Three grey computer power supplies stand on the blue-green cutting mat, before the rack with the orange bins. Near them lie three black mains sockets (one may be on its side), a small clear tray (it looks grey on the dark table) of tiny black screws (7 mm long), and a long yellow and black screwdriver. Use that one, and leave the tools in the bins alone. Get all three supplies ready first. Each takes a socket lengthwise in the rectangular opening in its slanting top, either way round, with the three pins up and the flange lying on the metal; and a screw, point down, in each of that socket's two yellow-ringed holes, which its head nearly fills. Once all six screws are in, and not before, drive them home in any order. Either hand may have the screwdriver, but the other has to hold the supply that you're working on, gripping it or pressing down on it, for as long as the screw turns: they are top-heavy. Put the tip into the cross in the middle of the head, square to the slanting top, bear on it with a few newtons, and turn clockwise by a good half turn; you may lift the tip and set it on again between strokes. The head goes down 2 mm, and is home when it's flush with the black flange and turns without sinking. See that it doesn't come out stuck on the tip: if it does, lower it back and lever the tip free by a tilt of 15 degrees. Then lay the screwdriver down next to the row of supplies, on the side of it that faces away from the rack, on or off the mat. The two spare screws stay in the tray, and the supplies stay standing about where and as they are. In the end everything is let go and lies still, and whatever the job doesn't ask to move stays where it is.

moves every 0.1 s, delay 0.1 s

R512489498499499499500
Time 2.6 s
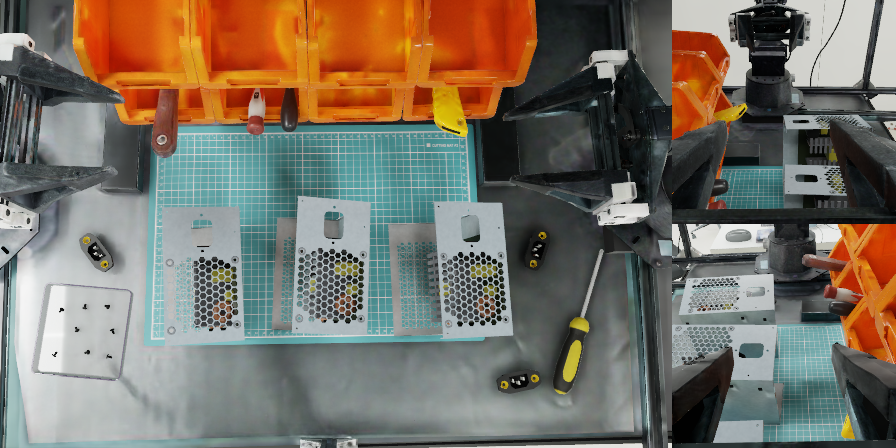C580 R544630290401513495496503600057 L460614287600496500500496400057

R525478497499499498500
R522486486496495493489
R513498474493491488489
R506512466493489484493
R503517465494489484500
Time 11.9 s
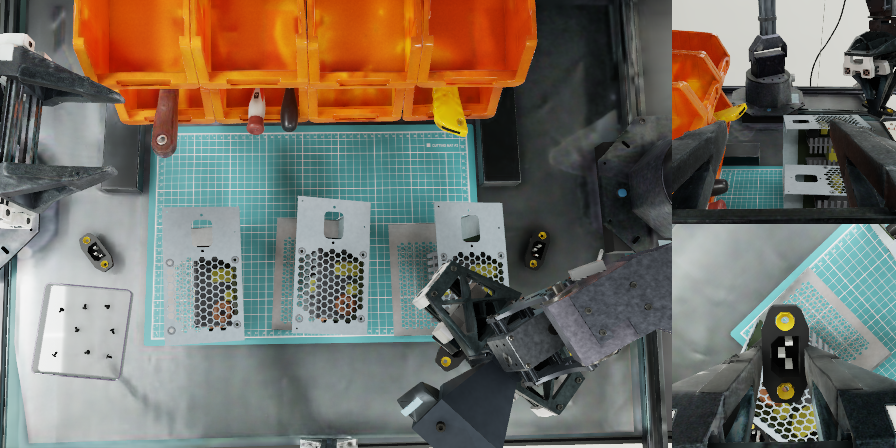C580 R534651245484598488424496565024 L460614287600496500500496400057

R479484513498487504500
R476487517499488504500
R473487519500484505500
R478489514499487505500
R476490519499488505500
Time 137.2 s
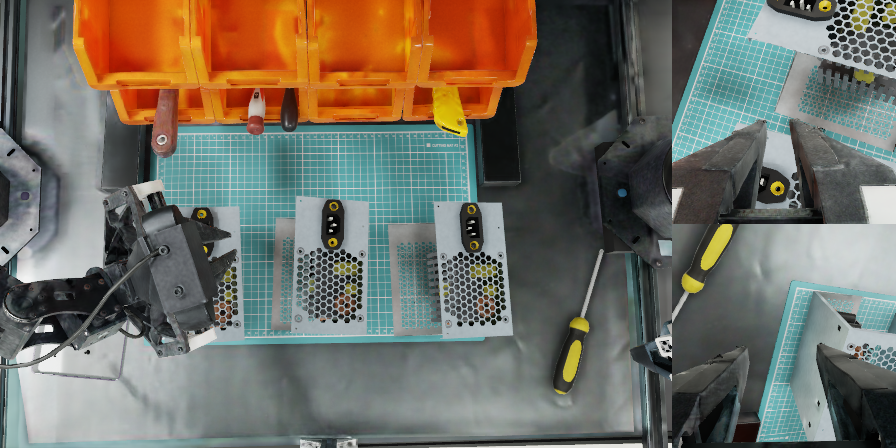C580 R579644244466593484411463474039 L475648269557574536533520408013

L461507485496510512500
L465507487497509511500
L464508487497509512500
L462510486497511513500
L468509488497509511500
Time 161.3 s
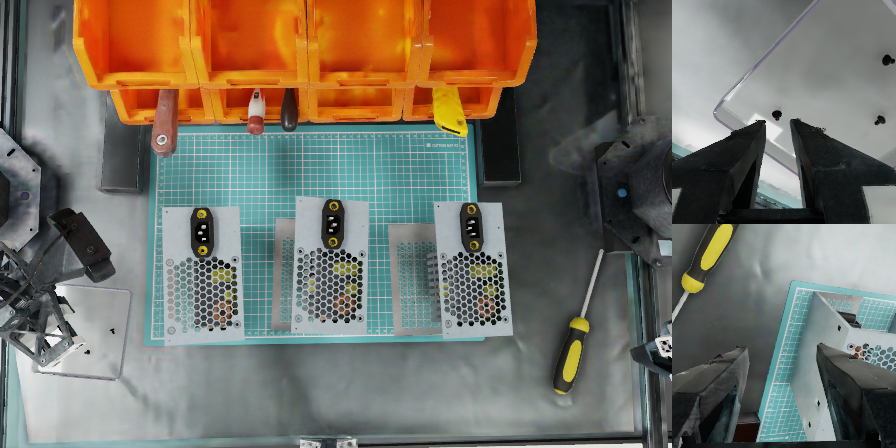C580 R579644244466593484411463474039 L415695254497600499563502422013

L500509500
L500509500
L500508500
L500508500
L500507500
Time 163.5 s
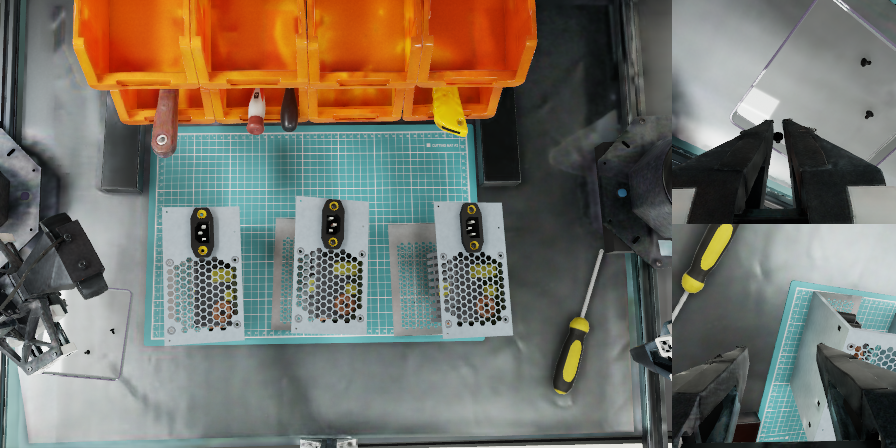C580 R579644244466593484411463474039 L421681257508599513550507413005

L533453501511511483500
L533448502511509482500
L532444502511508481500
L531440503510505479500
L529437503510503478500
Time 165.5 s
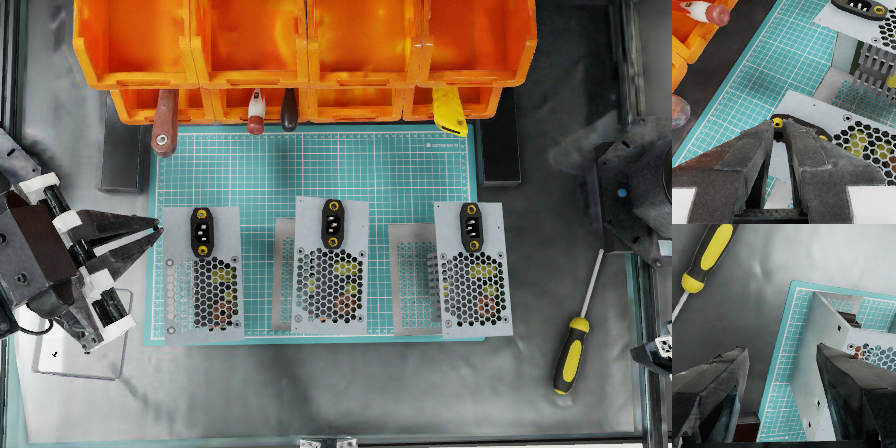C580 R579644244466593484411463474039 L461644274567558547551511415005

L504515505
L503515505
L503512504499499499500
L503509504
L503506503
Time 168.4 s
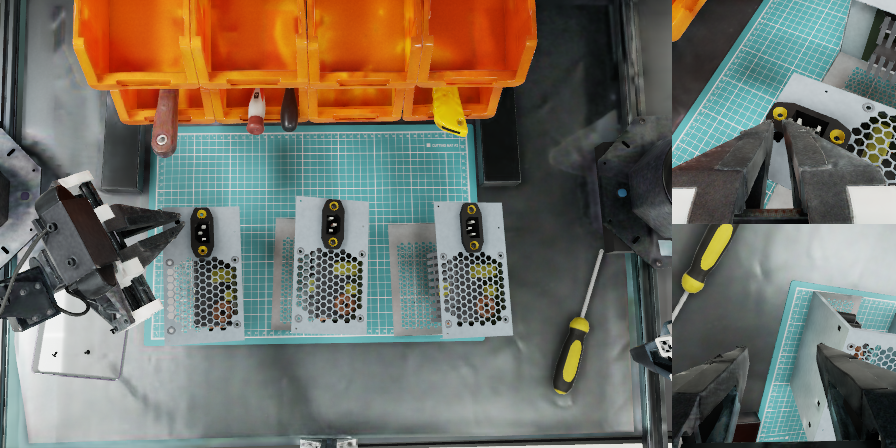C580 R579644244466593484411463474039 L464655277567558546551510414005

L510504506
L508504504
L507505504
L506506504
L505507504
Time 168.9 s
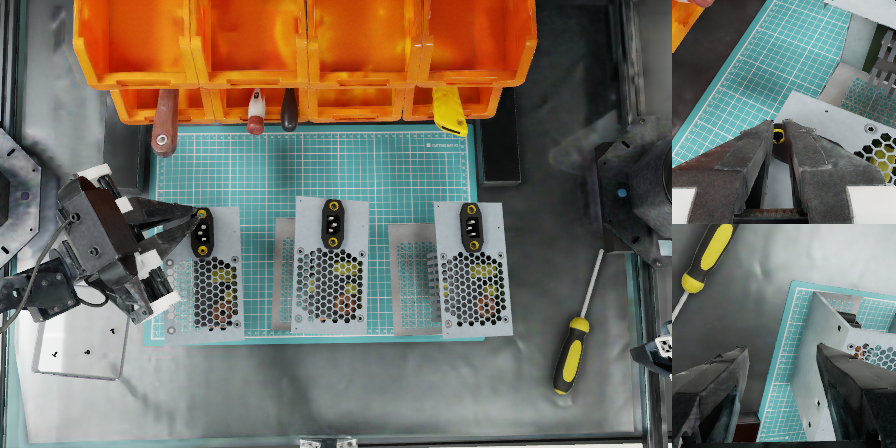C580 R579644244466593484411463474039 L467656279567558547551510414005

L504506504
L502505502
L501504502
L500504501
L500503502
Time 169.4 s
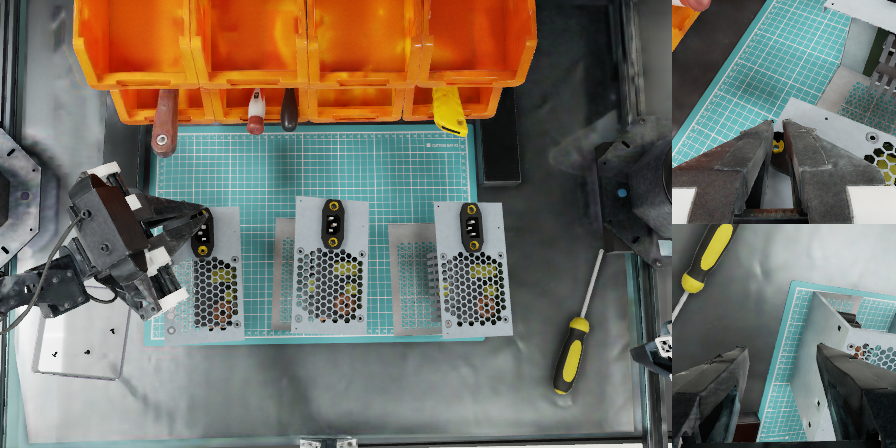C580 R579644244466593484411463474039 L468658280567558547551510414005

L499503502
L499503501
L499503502
L499502501
L499501501
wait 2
L499503501
L498504501
L498505501
L498505501
L499505500
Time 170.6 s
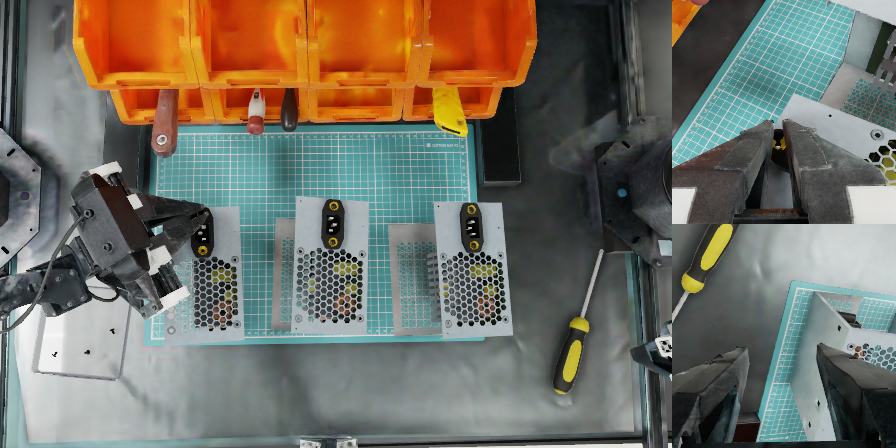C580 R579644244466593484411463474039 L468659280566558547551511415005

L499504499
L499502499
hold
hold
hold
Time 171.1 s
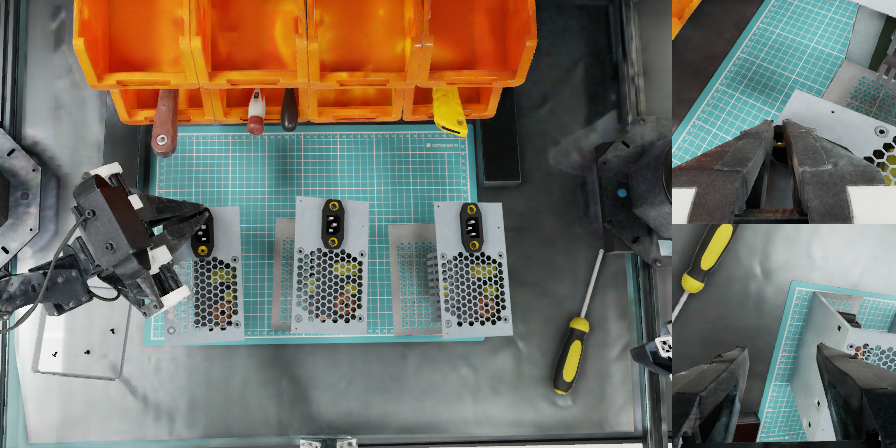C580 R579644244466593484411463474039 L468660280566558547551511415005

hold
L500500500500500501514
L500500500500500501508
hold
hold
hold
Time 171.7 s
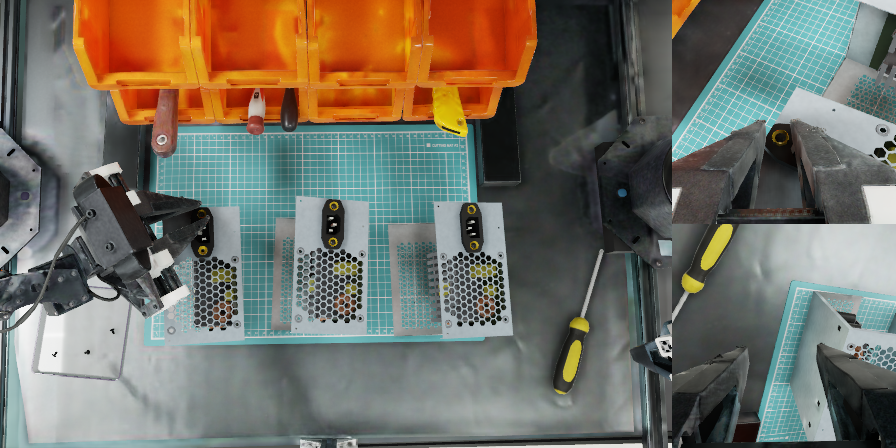C580 R579644244466593484411463474039 L467660280566559547551511415014

hold
hold
L499493497
L496487494
L493486493
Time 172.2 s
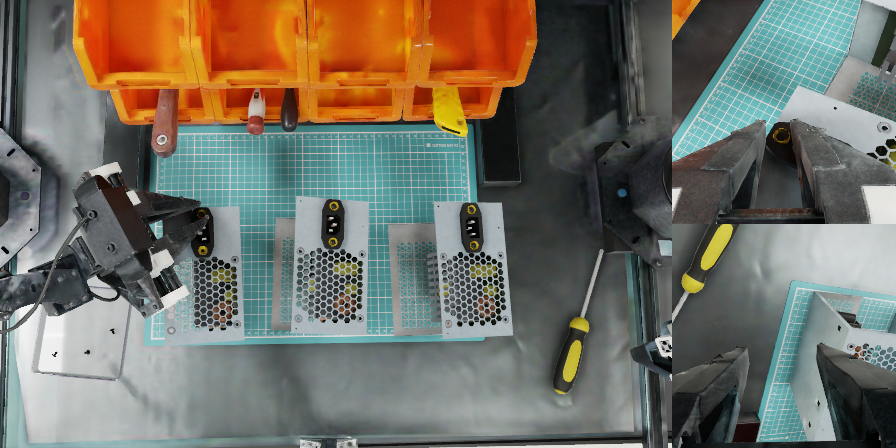C580 R579644244466593484411463474039 L467659280565559548551513415013

L493488492
L493491493
L493493494
L494493494
L493493495
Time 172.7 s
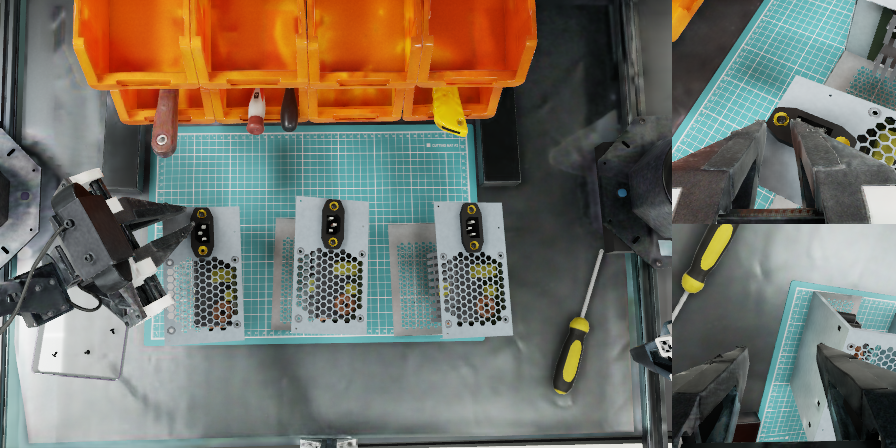C580 R579644244466593484411463474039 L464657278565559548551512415013

L494494496
L497495496
L499497498
L500497499
L500497499
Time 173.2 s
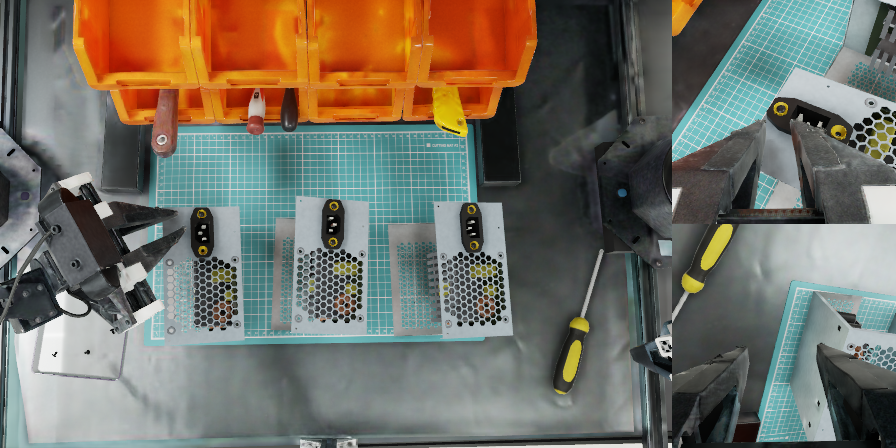C580 R579644244466593484411463474040 L462656277565559547551512415013

L500497499
L500497499
hold
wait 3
L496486487499501504500
L491472475497502508500
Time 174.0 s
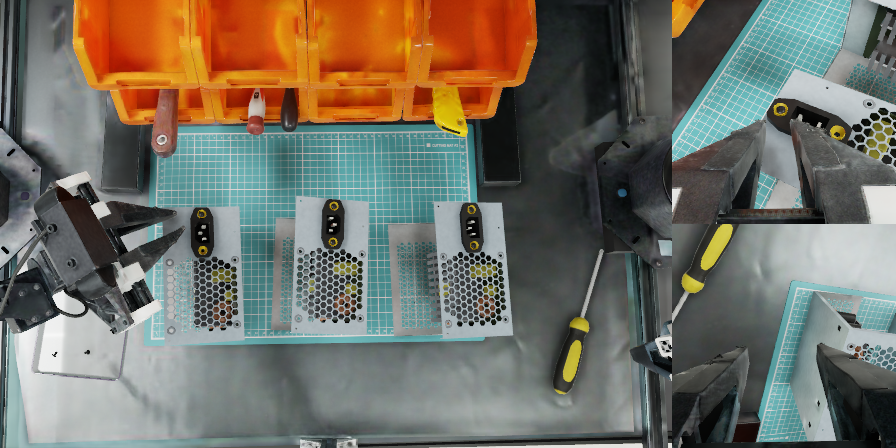C580 R579644244466593484411463474040 L462654276565560547551512415013

L485475465494503512500
L481487462493504514500
L484496471494503512500
L484507473495505513500
L482517472495506515500
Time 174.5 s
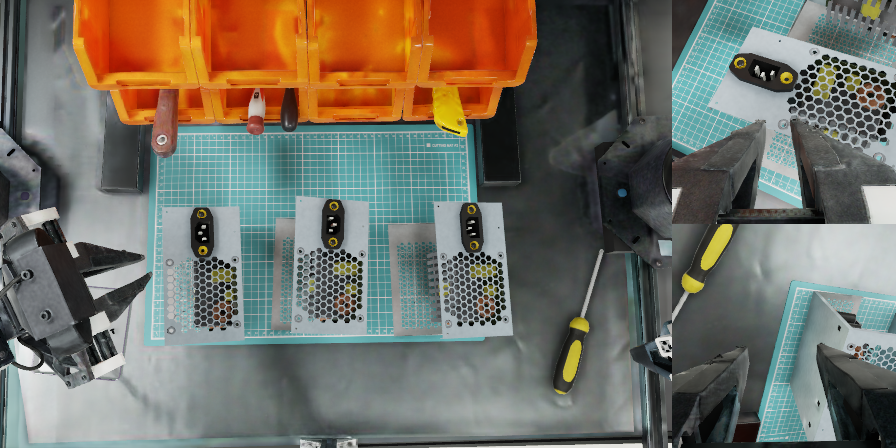C580 R579644244466593484411463474040 L455647262556574538542514410013

L486515478496505511500
L486520479496506511500
L485526479496506512500
L485526480496506511500
L483530482496506511500
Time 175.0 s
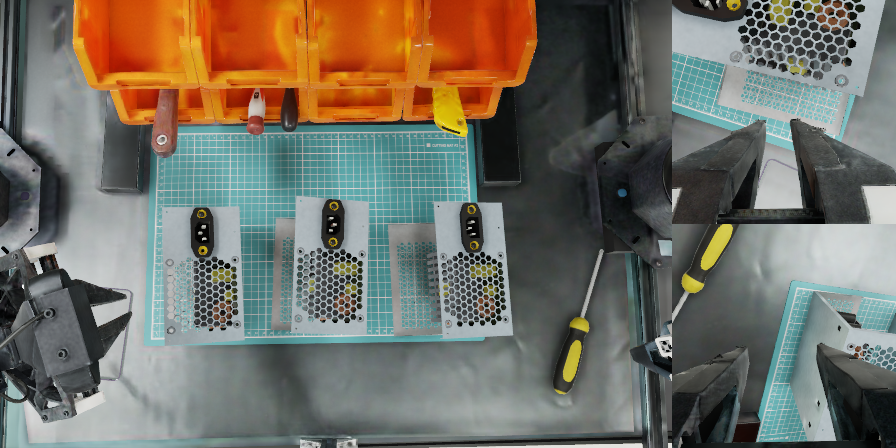C580 R579644244466593484411463474040 L449654253546584529532514406013

L481535484496505512500
L481537486496505513500
L479538487495504512500
L477540489495503512500
L477540491495503512500
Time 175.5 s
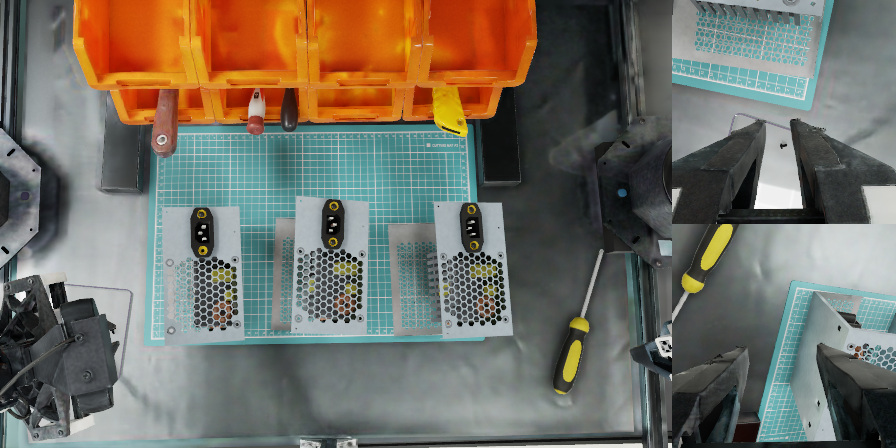C580 R579644244466593484411463474040 L442667246534592519522511403013

L476540492495502512500
L475538493494501512500
L475536494495501511500
L482526497497500508500
L484523499497499507500
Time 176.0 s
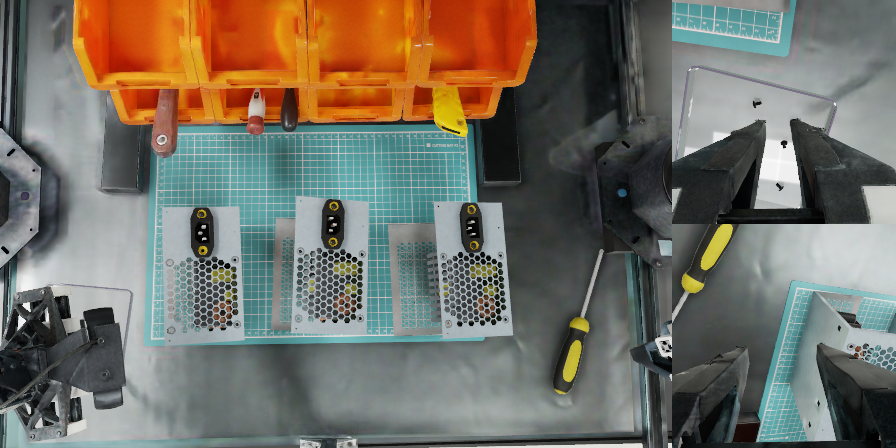C580 R579644244466593484411463474040 L433682241520598509517505402013

L484521500497498507500
L485520500497498506500
L487518501498498505500
L488516502499499505500
L489514502499499504500
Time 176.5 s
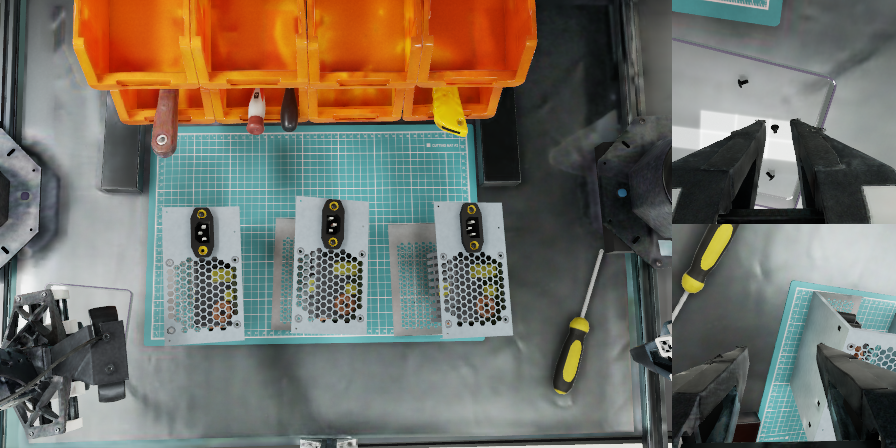C580 R579644244466593484411463474040 L429688240515599505518502402013

L490513502499499504500
L490512502499499504500
L490512502500499504500
L491511503500499504500
L493509502
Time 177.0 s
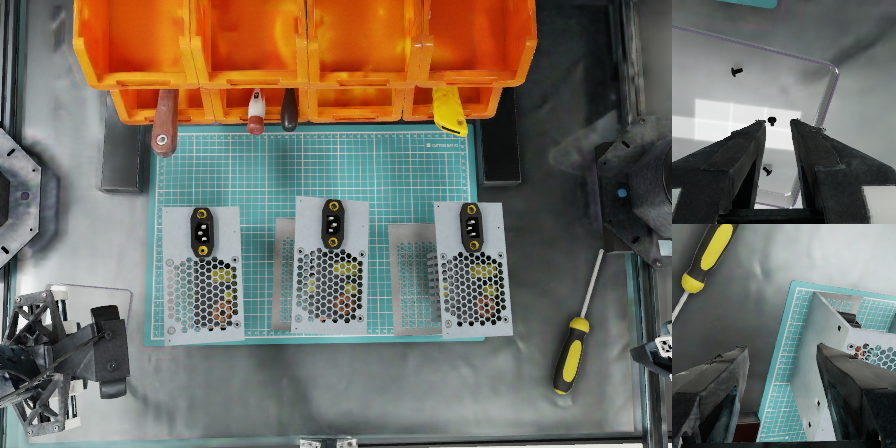C580 R579644244466593484411463474040 L426691239511599503517501402013

L494507504
L496505504
L495506504
L496505503
L496505504
L497504503
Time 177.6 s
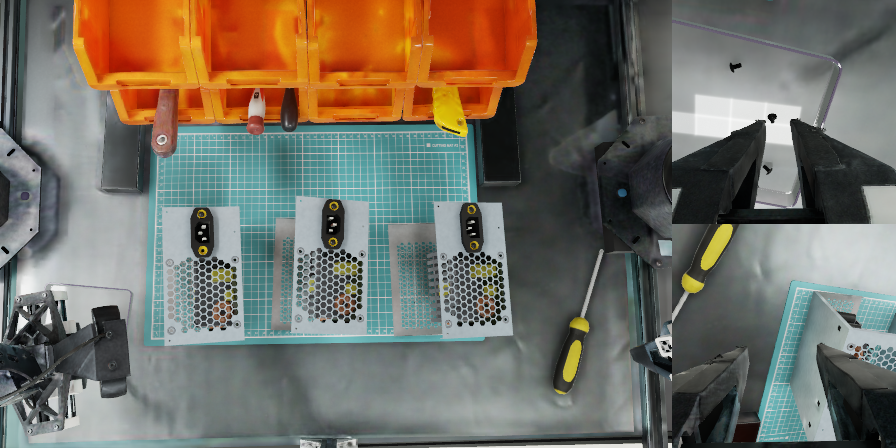C580 R579644244466593484411463474040 L425692239509600503518501402013

L498503502
hold
hold
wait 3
L500505500
L500509501
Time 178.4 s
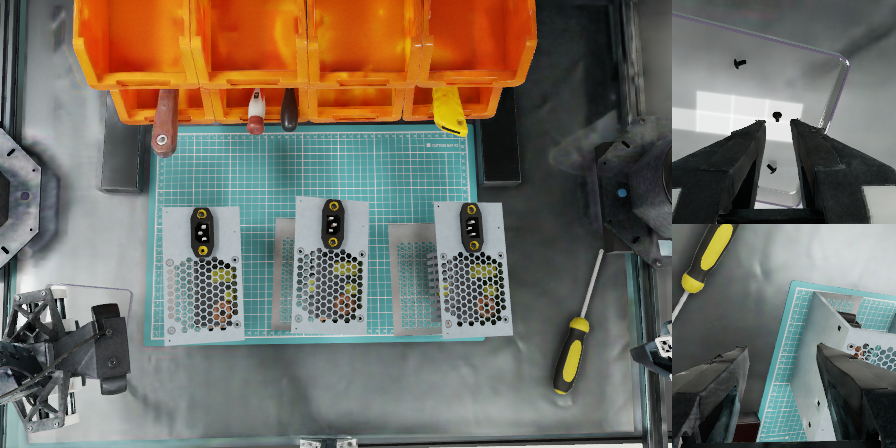C580 R579644244466593484411463474040 L425693240509600503518501402013

L500511500
L501509500
L501508500
L501508500
L500508501
